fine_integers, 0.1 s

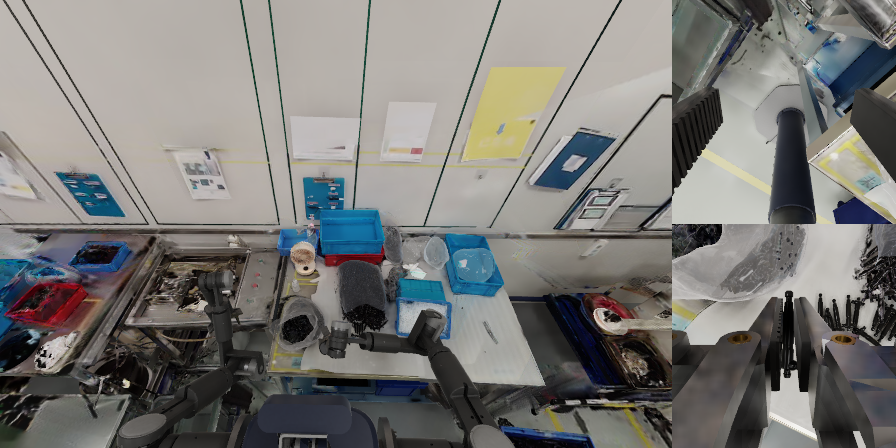R 425 -7 161, 50 12 -86, 44 -89 13, 7. L 448 411 161, -6 -2 -100, 64 -77 -3, 74. Camera -49 -49 1315, 70 1 -71, 2 -100 1
42508,-725,16079,29300,7442,8377,706,44830,41057,16146,-29439,-10737,989,7404

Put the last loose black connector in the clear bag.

40359,3845,19786,28609,7381,9871,0,44828,41059,16145,-29431,-10740,1001,7404
